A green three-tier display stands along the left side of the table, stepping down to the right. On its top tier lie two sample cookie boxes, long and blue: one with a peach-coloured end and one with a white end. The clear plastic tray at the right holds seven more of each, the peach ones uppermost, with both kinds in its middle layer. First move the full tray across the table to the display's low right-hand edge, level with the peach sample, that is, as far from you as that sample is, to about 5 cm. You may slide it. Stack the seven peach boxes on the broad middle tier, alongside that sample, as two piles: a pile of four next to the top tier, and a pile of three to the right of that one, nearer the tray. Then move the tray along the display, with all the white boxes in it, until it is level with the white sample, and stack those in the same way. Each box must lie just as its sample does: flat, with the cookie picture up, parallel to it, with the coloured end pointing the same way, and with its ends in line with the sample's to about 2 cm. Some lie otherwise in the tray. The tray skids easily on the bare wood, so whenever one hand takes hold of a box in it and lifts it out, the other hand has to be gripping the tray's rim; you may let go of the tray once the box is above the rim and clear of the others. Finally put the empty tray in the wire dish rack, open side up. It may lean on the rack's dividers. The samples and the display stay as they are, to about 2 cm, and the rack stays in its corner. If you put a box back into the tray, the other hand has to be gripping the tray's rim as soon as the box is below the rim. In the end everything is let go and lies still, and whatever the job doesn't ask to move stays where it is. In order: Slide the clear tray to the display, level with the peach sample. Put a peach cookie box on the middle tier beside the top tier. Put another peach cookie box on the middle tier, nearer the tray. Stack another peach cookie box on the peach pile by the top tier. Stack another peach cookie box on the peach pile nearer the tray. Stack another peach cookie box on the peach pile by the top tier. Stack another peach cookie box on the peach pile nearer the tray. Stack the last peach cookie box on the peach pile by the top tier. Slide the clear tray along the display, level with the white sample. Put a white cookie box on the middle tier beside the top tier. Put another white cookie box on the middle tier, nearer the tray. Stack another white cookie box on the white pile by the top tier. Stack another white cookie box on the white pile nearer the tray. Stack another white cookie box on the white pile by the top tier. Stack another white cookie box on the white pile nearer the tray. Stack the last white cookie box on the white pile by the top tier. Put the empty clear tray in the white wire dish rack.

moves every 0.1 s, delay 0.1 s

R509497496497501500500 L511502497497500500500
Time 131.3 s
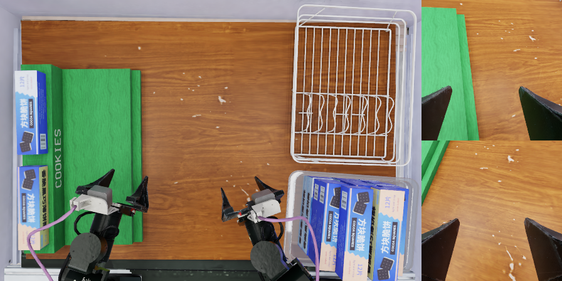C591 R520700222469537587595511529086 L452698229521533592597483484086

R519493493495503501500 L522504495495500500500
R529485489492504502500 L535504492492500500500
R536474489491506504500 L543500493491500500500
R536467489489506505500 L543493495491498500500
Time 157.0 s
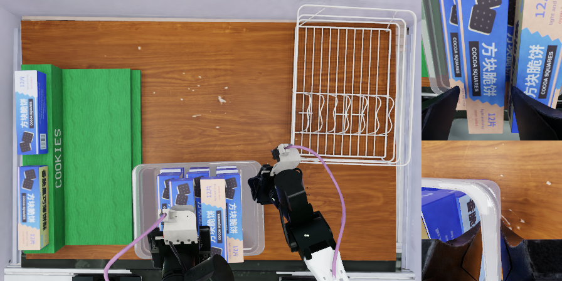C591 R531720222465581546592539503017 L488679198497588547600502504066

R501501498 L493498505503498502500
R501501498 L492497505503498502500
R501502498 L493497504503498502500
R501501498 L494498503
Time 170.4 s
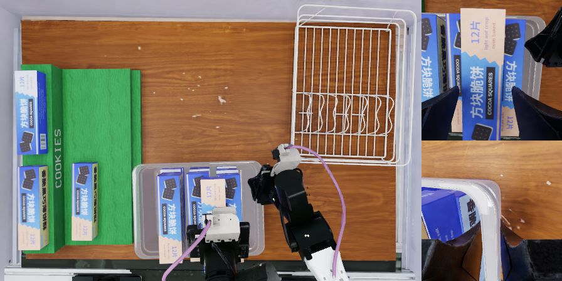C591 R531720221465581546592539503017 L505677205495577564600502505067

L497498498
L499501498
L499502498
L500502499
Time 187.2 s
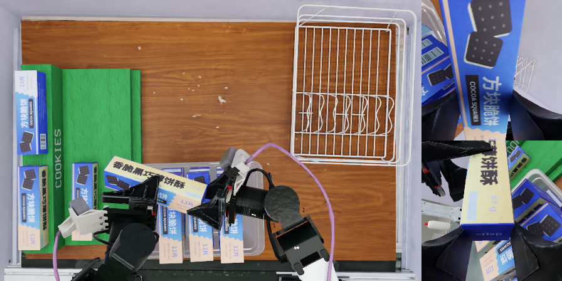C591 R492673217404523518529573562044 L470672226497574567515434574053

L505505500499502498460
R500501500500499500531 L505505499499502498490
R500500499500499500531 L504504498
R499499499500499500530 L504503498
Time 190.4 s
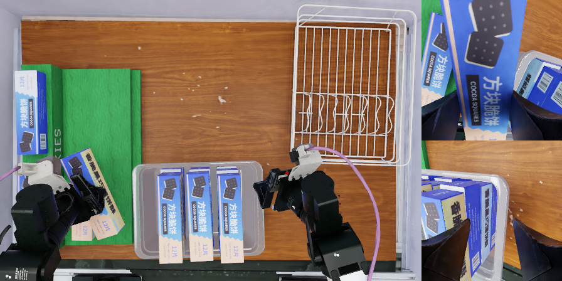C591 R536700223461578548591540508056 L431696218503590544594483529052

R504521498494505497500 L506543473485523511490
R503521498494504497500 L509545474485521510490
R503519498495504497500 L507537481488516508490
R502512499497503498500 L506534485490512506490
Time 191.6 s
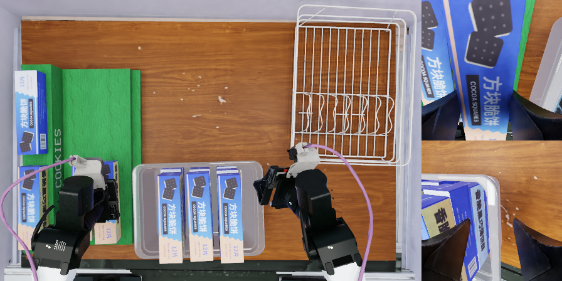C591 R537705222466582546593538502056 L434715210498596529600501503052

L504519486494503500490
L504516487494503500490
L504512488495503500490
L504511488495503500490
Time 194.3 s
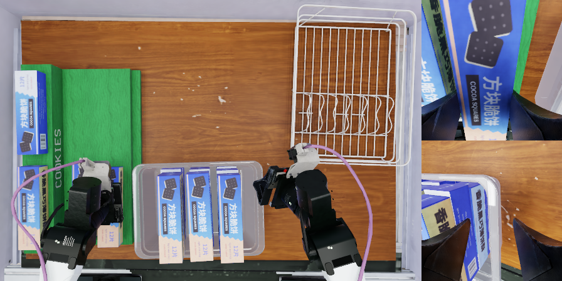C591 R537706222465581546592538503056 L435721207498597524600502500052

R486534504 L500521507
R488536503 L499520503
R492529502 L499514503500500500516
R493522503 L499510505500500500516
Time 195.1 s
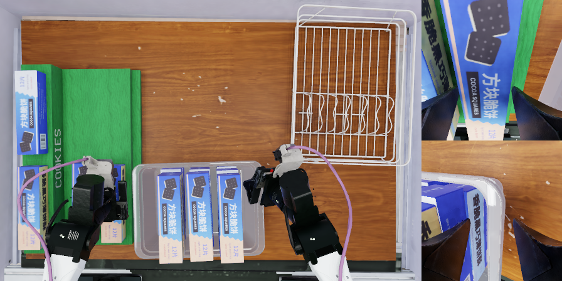C591 R532716222462580546592539507056 L435723207498597523600502499067

R501512503497504498500 L500450499503497501500
R501512502497503498500 L502450497503495503500
R501510502498503499500 L509454494503491504500
R500505501 L516458492504489505500
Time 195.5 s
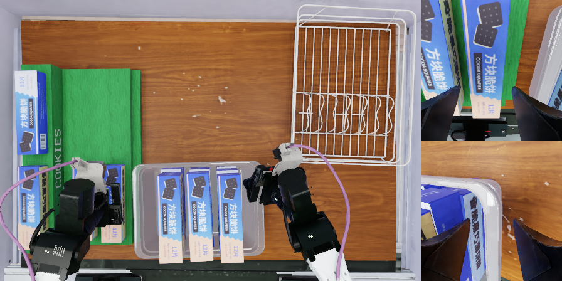C591 R532719222464582545592538504056 L436708208498596529600502502067

L524464490506488504500
L527466490508487503500
L529469490509487502500
L531471492511487500500
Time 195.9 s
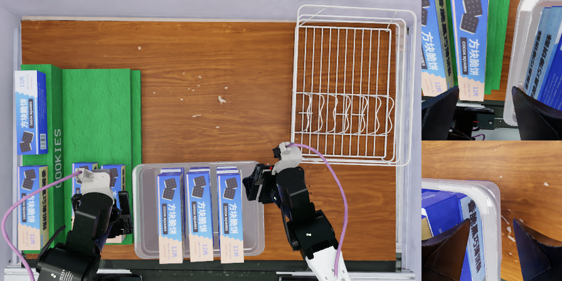C591 R532719222465582546592538503056 L446698205495594534600503507067

L530470492510489498500
L528468493508489496500
L530468497507493497500
L533472500506496498500
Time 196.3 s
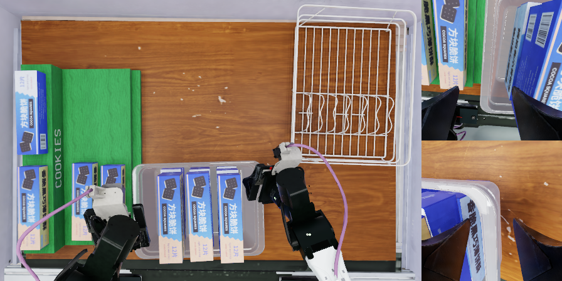C591 R532719222465582546592538502056 L456688202498591542599498511067

R500499500500499500460 L538484499504501502500
R500499500500499500460 L538495500502502505500
R500499500500499500460 L527502501502500506500
R500499500500499500482 L522503503503499506500
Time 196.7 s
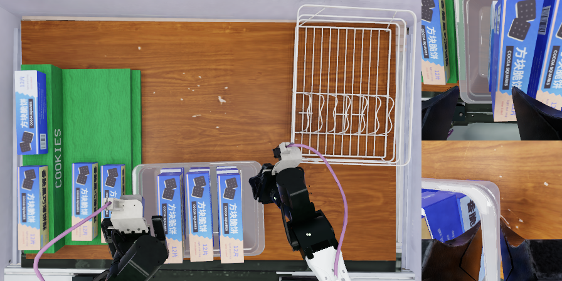C591 R532719222465582546592538503017 L469683200501590544600497504067

R501499500500500500483 L517503504504499505500
R501499500500500500483 L518502505505499505500
R501499500500500500483 L518503506504500505500
L514502507504499504500
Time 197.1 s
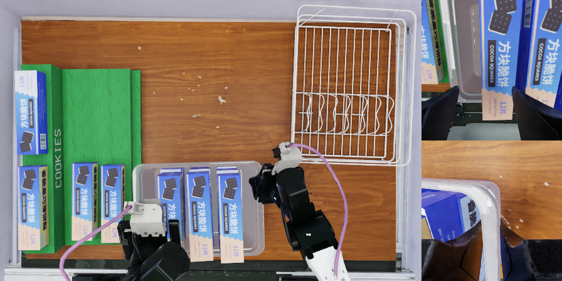C591 R532719222465582546592538503017 L474684199500589546600500501067

L509504508504498503500
L504507507503497503500
L503510507503497503500
L503513507503497503500
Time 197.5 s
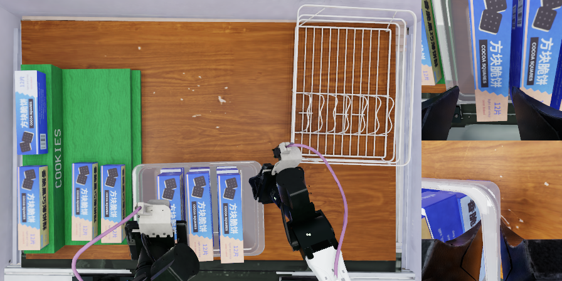C591 R532719222465582546592538503017 L476684199499589547600501501067

L503515507503497503500
L503514507503498502500
L503509508504498501500
L503506508504498501500
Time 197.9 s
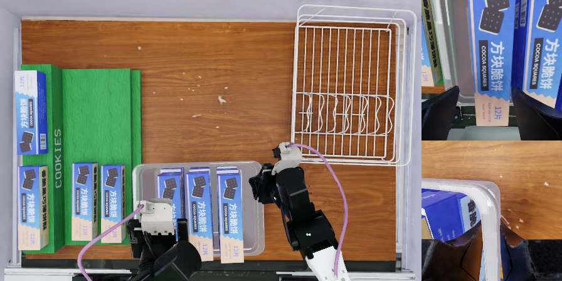C591 R532719222465582546592538503017 L476688199497589546600502501067

L503503507504498501500
L502502507504498501500
L502502506504498501500
L501502506504498501500
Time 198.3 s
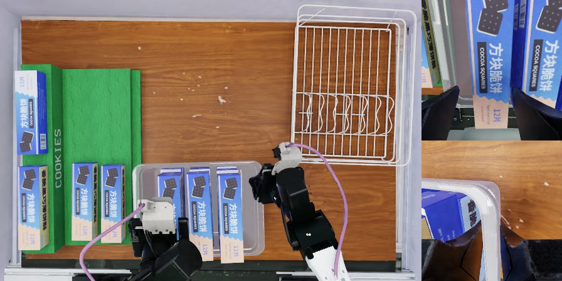C591 R532719222465582546592538503017 L476688200498588547600502501067

L501502505503498501500
L501502503
L501501502
hold
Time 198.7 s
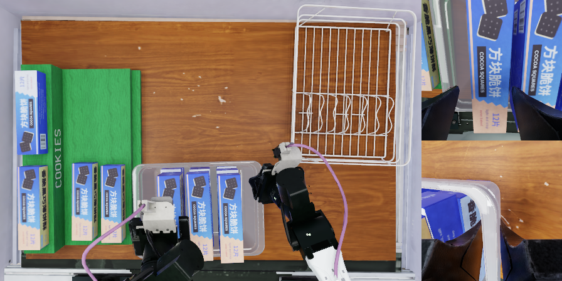C591 R532719222465582546592538503017 L476688201497587549600502503067

hold
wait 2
L502507503
L504513506
L505521508
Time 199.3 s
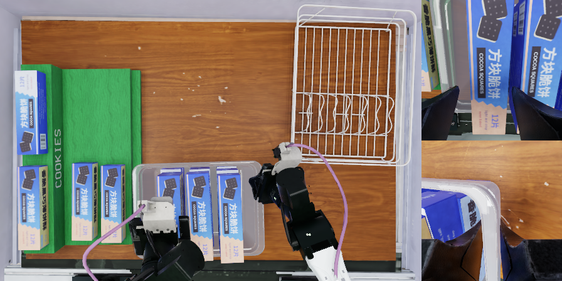C591 R532719222465582546592538503017 L477689201496587549600502503067

L505527509
L502527508
L500523507
L500516507
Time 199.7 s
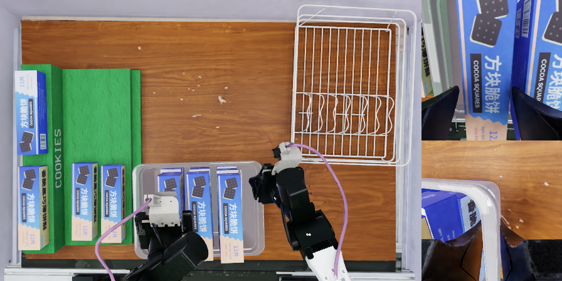C591 R532719222465582546592538503017 L477698201495588548600504503067

L500510506
L500503506502501498460
L500499505502501498460
L499496505501500498460
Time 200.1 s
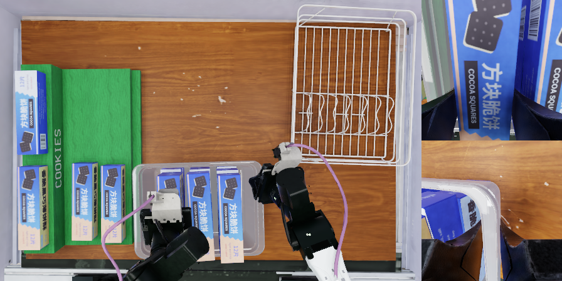C591 R532719222465582546592538503017 L477702202494588548600505503052

L499496504501500498460
L499496504501500498460
L499496504501500498460
L498485503
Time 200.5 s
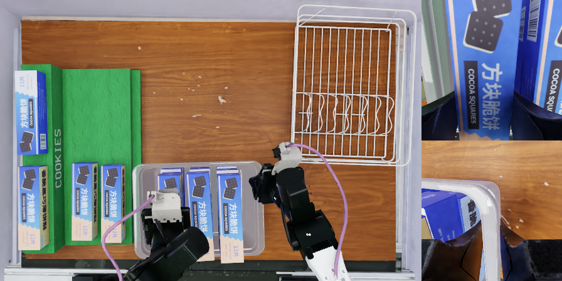C591 R532719222465582546592538503017 L477702202495587548600504503052

L497474501
L487469500502503496490
L478466499503505494490
L464477495502506494490
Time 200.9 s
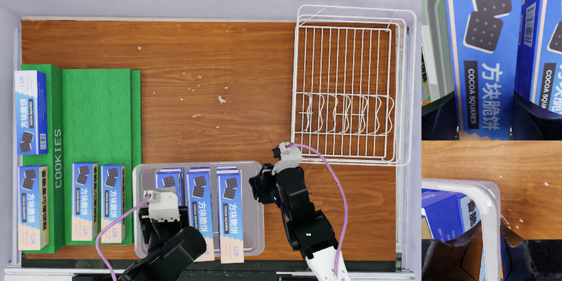C591 R532719222465582546592538503017 L475696204497587550600501503052

L457486491501507494490
L457498489499506496490
L461504491497506497490
L464506495496504499490
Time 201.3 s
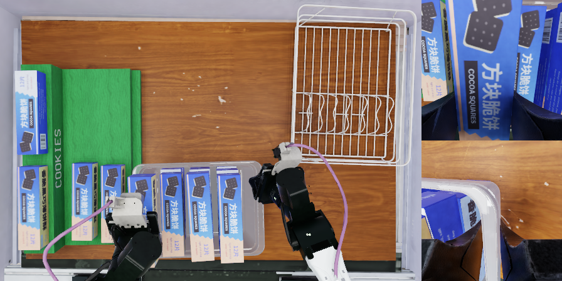C591 R532719222465582546592538503017 L459694202501586550600497504052

L465506498496502500490
L465506501497500501490
L464507503498499502490
L464510505501500502490
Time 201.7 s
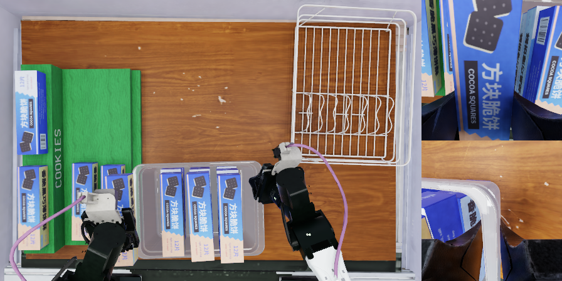C591 R532719222465582546592538503017 L446697203496588546600500508052

L464511507504501502490
L465512508507504501490
L465510509509506500490
L466508511508508499490
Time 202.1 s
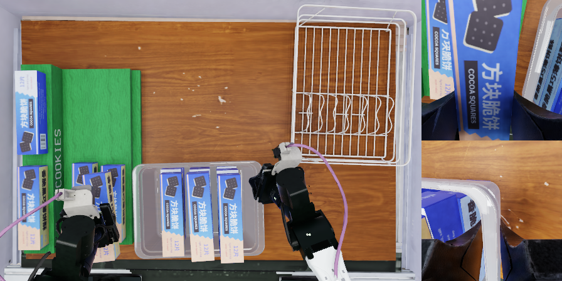C591 R532719222465582546592538503017 L432702203492588547599503512052

L469505511506509499490
L480502512505510499490
L486501511503511498490
L490501510501511498490
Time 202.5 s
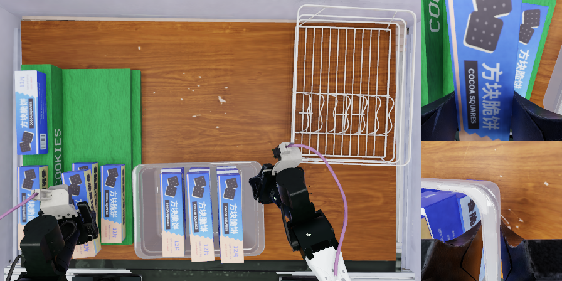C591 R532719222465582545592538503017 L421705204492586550599504510052

L490502510500510498490
L490503510499508498490
L495500510500508498490
L498499510501507498490
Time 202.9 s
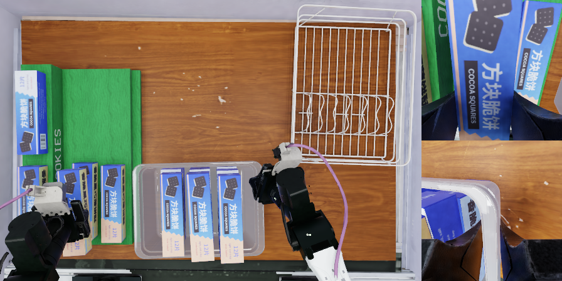C591 R532719222465582545592538503017 L416707204494588547600504506052

L499499511502506498490
L499500511503505497490
L499501511502504497490
L499502510502504497490
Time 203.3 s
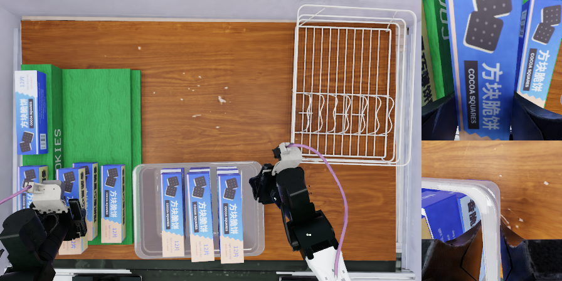C591 R532719222465582545592538503017 L414708205495588547600504504052

L502502508501504497490
L504501507501504497490
L505501507501504497490
L506500506501503497490
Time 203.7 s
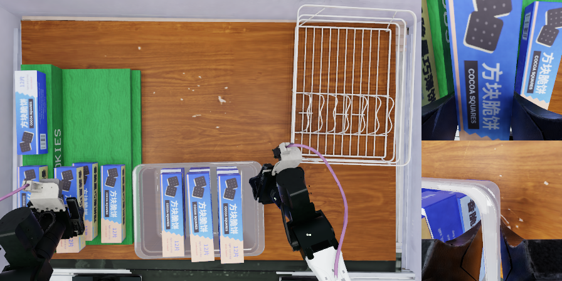C591 R532719222465582545592538503017 L413708206495588547600504503052

L505500506501503497490
L505500506501503497490
L505500506501502497490
L503499505
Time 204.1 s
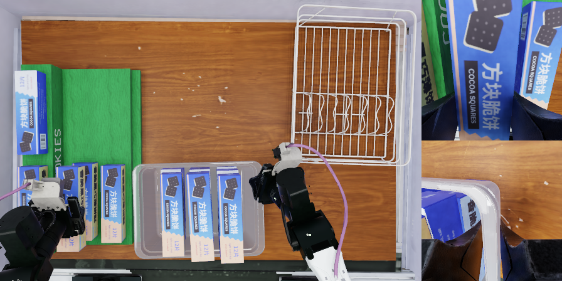C591 R532719222465582545592538503017 L414709206497588547600502501052

L502497503
L501496502
L500497502
L499497501
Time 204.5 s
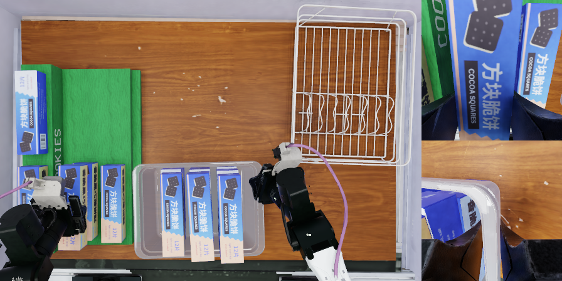C591 R532719222465582545592538503017 L415709207499588547600501500052

L499497501
L499497501
L499497501
L499497501
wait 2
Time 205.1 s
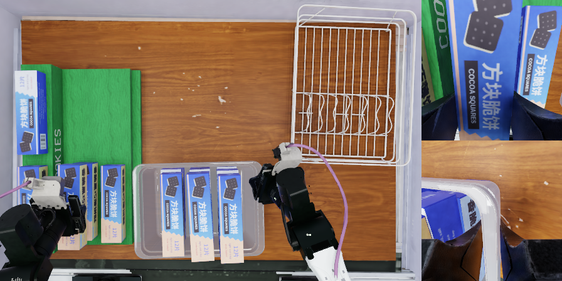C591 R532719222465582545592538503017 L415708207499588548600501500052

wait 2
L500507500
L499514500
L499519499
L500526497
L501526494
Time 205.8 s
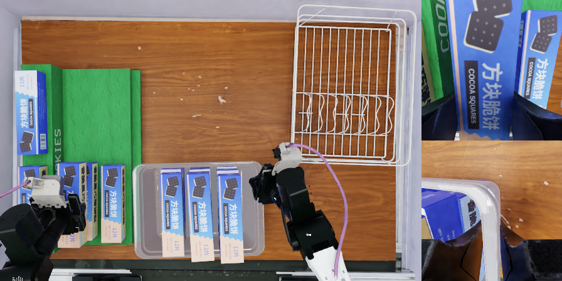C591 R532719222465582545592538503017 L414711208499587549600501501052

L501522495
L501515496500499500517
L501511497500499500517
L501509496500499500516
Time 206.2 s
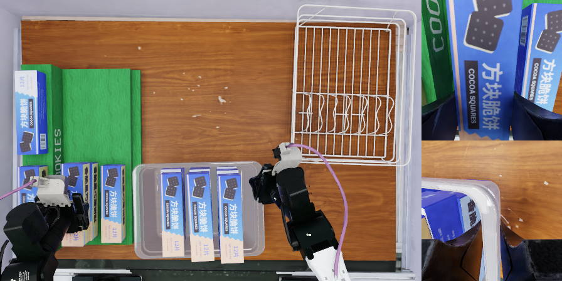C591 R532719222465582545592538503017 L415714208499587549600501501065

L501508495
L501509493
L502510491497500500500
L502509492497500500500
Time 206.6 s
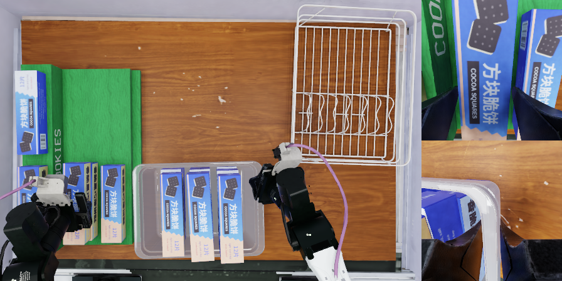C591 R532719222465582545592538503017 L415715208498587550600502501067

L501495492
L501480492
L501466492
L501454493
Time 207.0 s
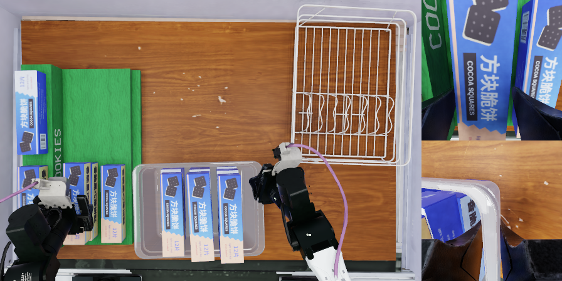C591 R532719222465582545592538503017 L415713206499587549600501501067

L510455498
L520464498497499500500
L533479496494499499500
L542488494493499499500
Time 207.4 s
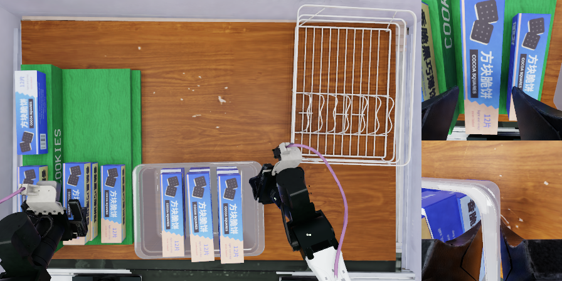C591 R532719222465582545592538503017 L419700208498585552600502500067

L543493494493497499500
L543495494493496500500
L541492496494495501500
L540490497495494501500
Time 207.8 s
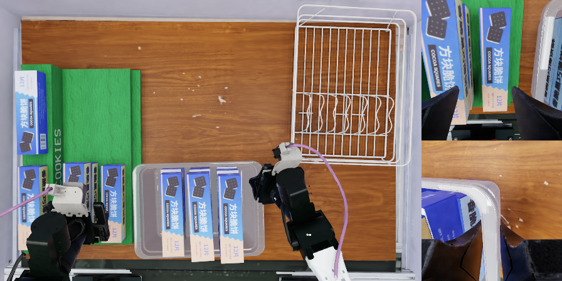C591 R532719222465582545592538503017 L434698206501587549600500498067

L538488497495494501500
L538487497495493501500
L537486497495494502500
L538485497496494502500
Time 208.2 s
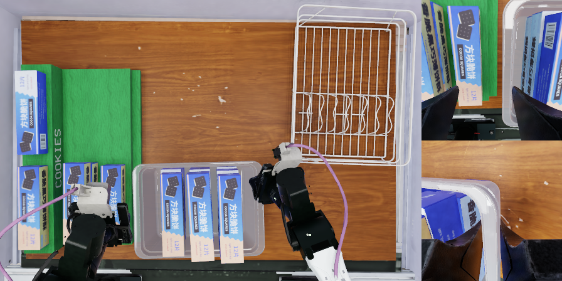C591 R532719222465582545592538503017 L448694206502588547600498499067

L537486497496494503500
L537486496496494503500
L537487496497495503500
L537489496497495503500
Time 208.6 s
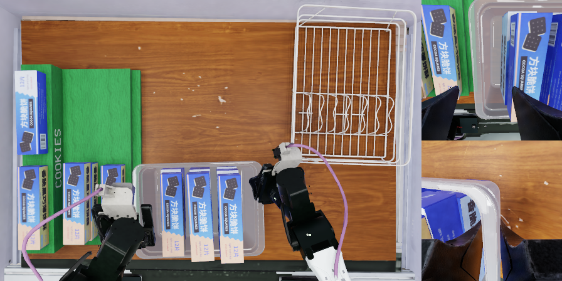C591 R532719222465582545592538503017 L462689206502589546600497501067

L536490495498495504500
L537490495499495504500
L537491494500495505500
L537492493500495505500
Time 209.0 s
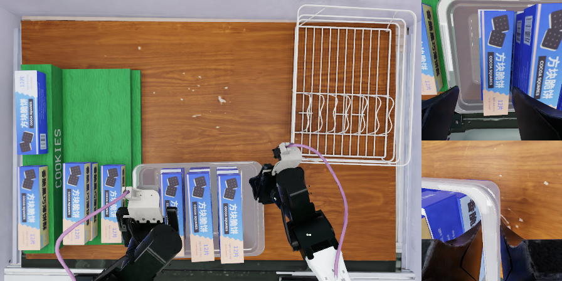C591 R532719222465582545592538503017 L476685205503589546600496502067

L536494493501495506500
L533497493501496507500
L522500494501496507500
L516502496501496507500
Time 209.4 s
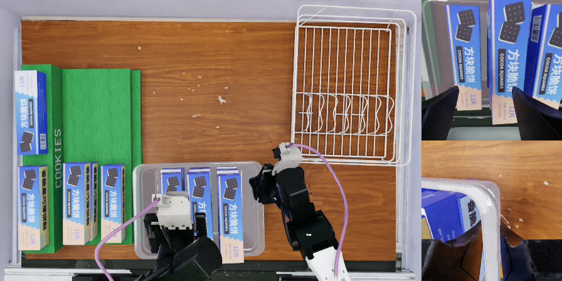C591 R532719222465582545592538503017 L489683203502588547600496503067

L512503498502496507500
L513502500502497507500
L513504499502498507500
L508504499501499507500
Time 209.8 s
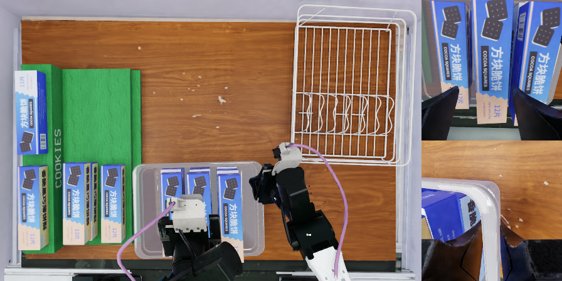C591 R532719222465582545592538503017 L495683202500588548600497505067

L501506499501499507500
L497507500501499507500
L496509500502500506500
L496512500501500506500
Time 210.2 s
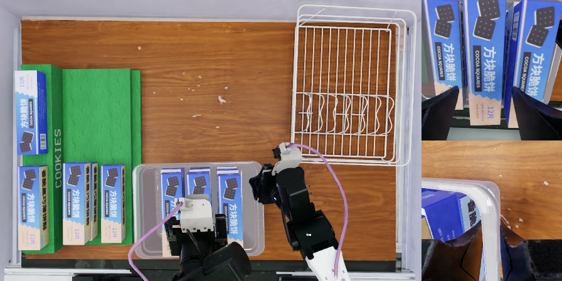C591 R532719222465582545592538503017 L496684202499588548600498507067

L497515500501500506500
L498509500502500505500
L499504501503501504500
L498501500503501504500
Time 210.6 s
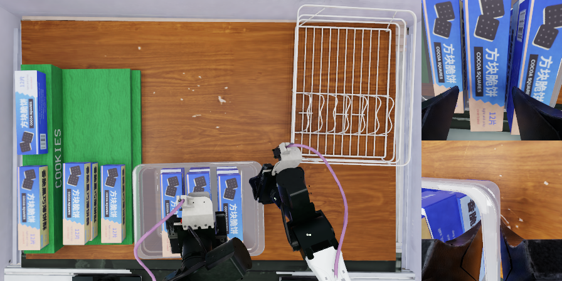C591 R532719222465582545592538503017 L496688202496588547600500507067

L498501500502501504500
L497500499502501504500
L497500499502501504500
L497500499502501504500
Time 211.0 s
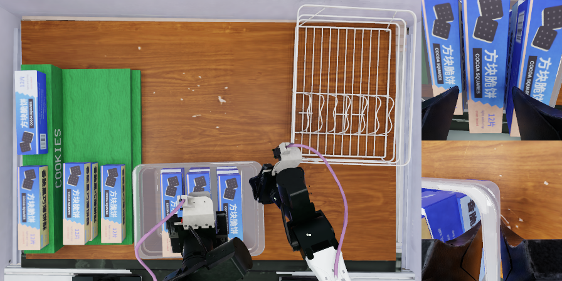C591 R532719222465582545592538503017 L496688202496588548600501507067

L497501499501500503500
L496501499
L496502499
L497502499
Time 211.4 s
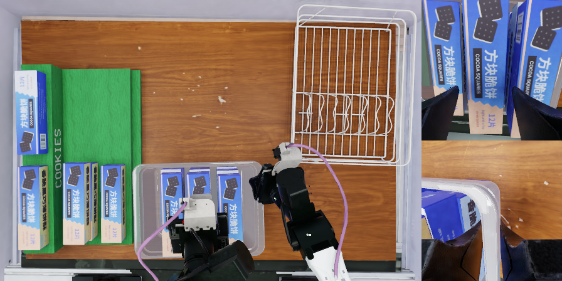C591 R532719222465582545592538503017 L496688203495587550600502506067

L497502499
L498501499
hold
hold
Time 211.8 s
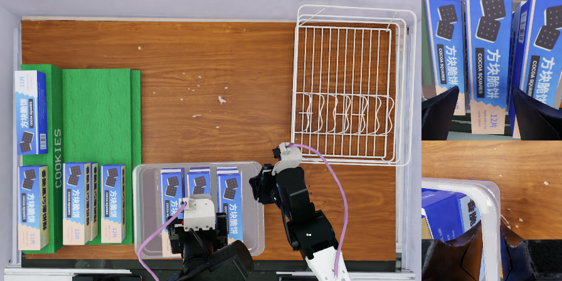C591 R532719222465582545592538503017 L495688202494587549600503506067

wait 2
L502505505
L503509510
L504518513
L506525515
L505528514
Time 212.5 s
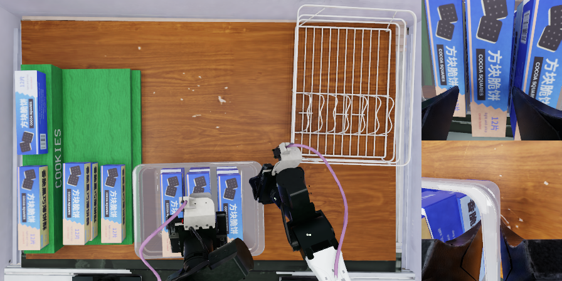C591 R532719222465582545592538503017 L495692203492587548600505507067

L505525512
L504518510501501497500
L504512509502501496500
L504503508502501496460
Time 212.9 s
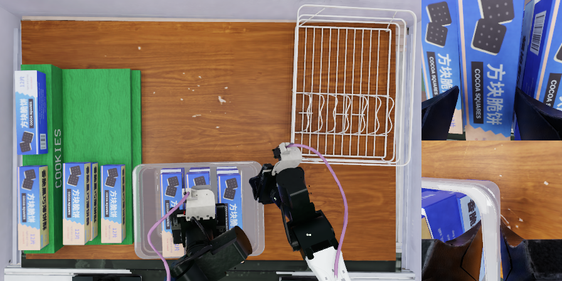C591 R532719222465582545592538503017 L494700204490588547600507507067

L504498507502501496460
L503494506502501496460
L503494505502501496460
L503494505502501496460
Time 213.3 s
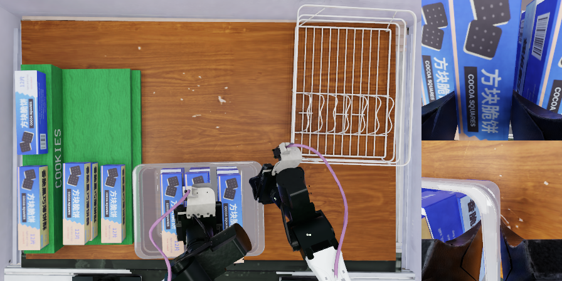C591 R532719222465582545592538503017 L494701205491587548600507507053

L503493505502501496460
L501484502501501496490
L498474499501500497490
L491467501500503499490
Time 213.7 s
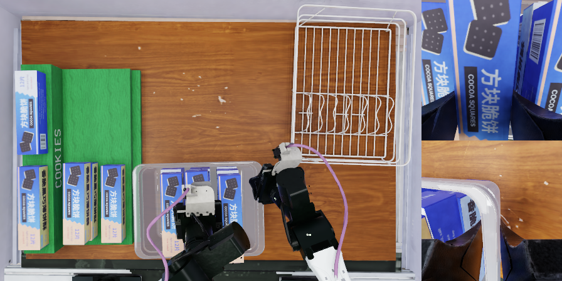C591 R532719222465582545592538503017 L494700206493587548600505506053

L484462505499505500490
L471470508498507501490
L461480508497508502490
L456489506497508500490
